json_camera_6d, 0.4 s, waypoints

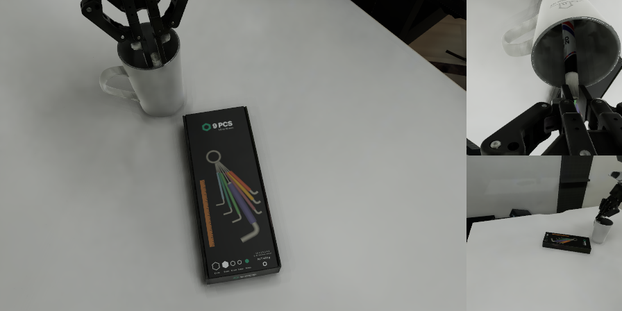R -101 -129 547, 14 74 65, 94 -31 16, 14. Camera 576, 0 -45 -89
{"arm": {"position": [-0.101, -0.129, 0.547], "rotation": [-0.316, -0.593, 0.740, 0.939, -0.307, 0.155], "gripper": 0.014}}

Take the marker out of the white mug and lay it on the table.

{"arm": {"position": [-0.101, -0.144, 0.514], "rotation": [-0.318, -0.598, 0.736, 0.938, -0.309, 0.155], "gripper": 0.000}}
